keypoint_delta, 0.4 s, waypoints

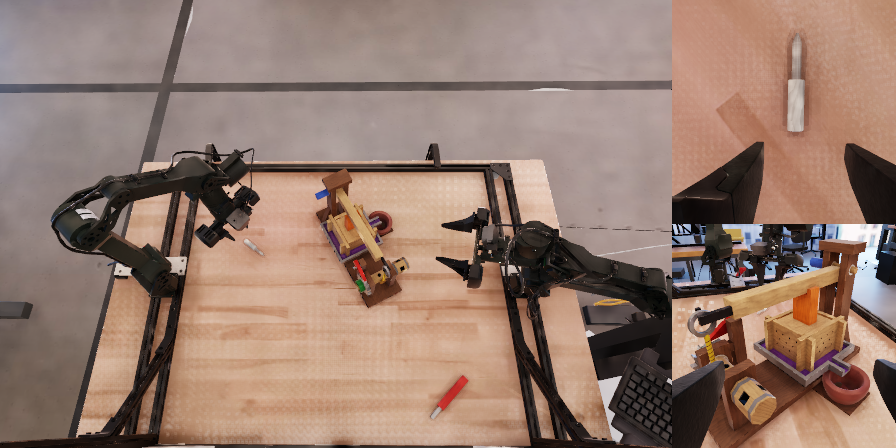R 238 862 357, -95 21 25, 26 0 97, 78. L -268 979 442, 20 97 -16, -62 0 -78, 41. Camera 1043, -1 90 43, 100 1 0

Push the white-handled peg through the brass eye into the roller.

R500500500499500496501500504 L506524497503501503497501495
